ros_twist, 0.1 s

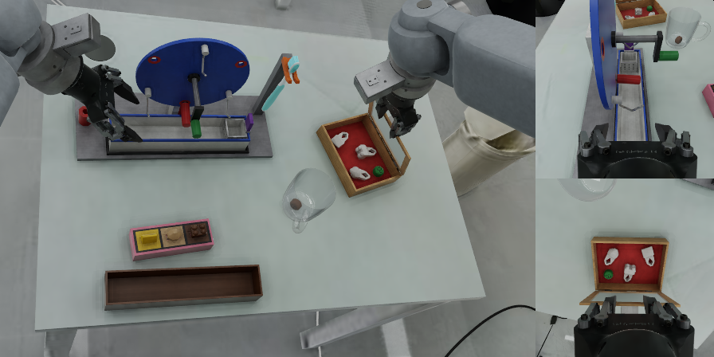R 617 -339 129, 10 -34 -93, 95 31 -1, 41. L 638 97 72, 3 -65 -76, -100 -4 -1, 72. Camera 161 195 880, 40 -33 -86, -13 -94 31

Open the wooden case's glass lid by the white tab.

right_twist: {linear: {x: 0.025, y: -0.066, z: 0.016}, angular: {x: 0.13, y: 0.00, z: -0.01}}
right_gripper: {position: 0.041}
left_twist: {linear: {x: 0.000, y: 0.000, z: 0.000}, angular: {x: 0.00, y: 0.00, z: 0.00}}
left_gripper: {position: 0.072}
